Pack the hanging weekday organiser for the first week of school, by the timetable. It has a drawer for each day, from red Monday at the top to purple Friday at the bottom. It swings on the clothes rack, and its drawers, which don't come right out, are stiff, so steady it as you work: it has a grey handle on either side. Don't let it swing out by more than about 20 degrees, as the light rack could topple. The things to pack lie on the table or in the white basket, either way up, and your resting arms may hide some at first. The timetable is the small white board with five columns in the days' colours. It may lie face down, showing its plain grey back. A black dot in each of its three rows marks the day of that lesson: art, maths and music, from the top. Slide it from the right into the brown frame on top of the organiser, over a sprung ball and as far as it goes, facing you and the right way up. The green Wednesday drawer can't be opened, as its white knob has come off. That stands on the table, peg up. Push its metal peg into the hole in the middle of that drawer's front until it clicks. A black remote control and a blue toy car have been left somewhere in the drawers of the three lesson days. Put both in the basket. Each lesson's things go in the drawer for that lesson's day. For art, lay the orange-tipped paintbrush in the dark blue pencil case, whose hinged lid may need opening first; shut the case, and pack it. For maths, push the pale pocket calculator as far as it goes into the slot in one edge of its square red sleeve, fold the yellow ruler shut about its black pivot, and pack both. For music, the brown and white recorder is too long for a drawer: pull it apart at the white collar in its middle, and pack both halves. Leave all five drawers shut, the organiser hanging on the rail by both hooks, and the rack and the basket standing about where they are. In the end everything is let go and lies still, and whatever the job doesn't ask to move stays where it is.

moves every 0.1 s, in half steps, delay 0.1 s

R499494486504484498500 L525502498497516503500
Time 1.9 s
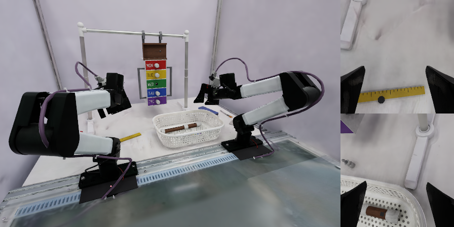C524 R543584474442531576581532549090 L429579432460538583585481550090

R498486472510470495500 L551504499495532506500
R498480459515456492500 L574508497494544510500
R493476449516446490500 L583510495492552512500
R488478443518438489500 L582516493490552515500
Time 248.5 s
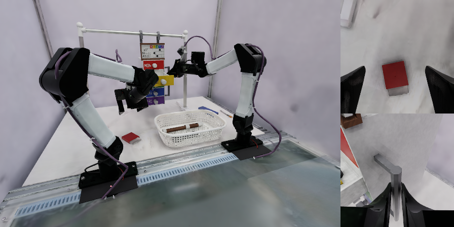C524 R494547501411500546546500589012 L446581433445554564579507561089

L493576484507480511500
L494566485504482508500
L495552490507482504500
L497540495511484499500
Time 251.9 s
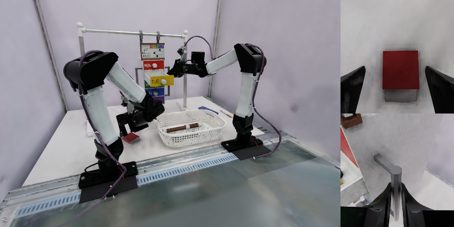C524 R494547501411500546546500589012 L445606426435550556567504574089

L508528512505500494500
L507520511505500494500
L508518509505502494500
L508516509505502494500
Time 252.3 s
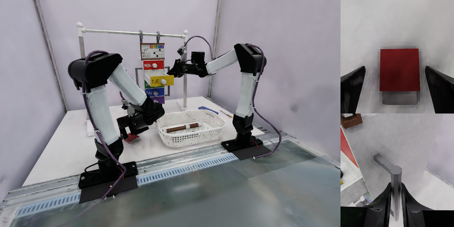C524 R494547501411500546546500589012 L445610427435550557567503574089

L506520508504502495500
L506522508
L506522508
L506516508
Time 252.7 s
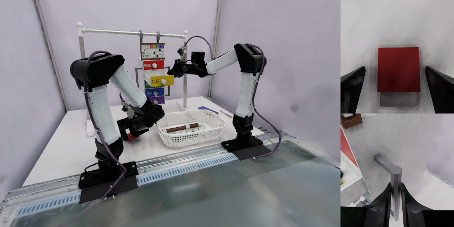C524 R494547501411500546546500589012 L445613427435550557567502574089

L505508510
L504504508
L503502505
L505502504
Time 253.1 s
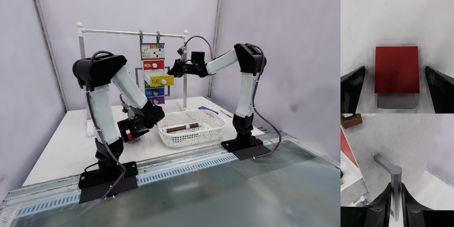C524 R494547501411500546546500589012 L446613427436550558567501574089

L503502503
L502502504
L503502503
hold
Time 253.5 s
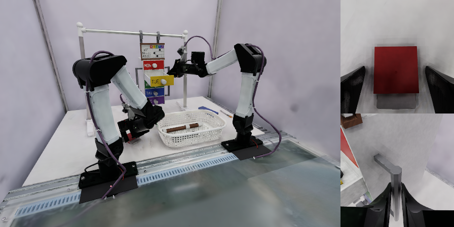C524 R494547501411500546546500589012 L446614428436550559568501573089

hold
hold
hold
L500502500498500499460
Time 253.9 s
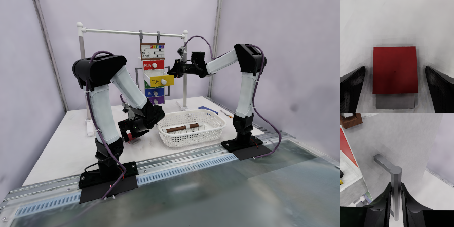C524 R494547501411500546546500589012 L446613428436550559568501573089

L500502500498500499460
L500502500498500499460
L500502500498498499460
L500502500498498499460
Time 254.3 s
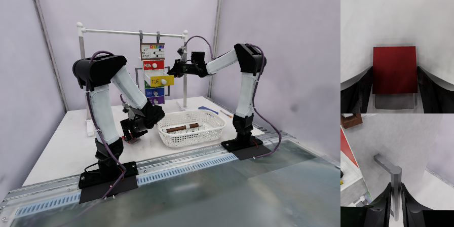C524 R494547501411500546546500589012 L446614428436550559568501573063

L500502500500498497460
L500470500
L500438500
L505400512504498493490
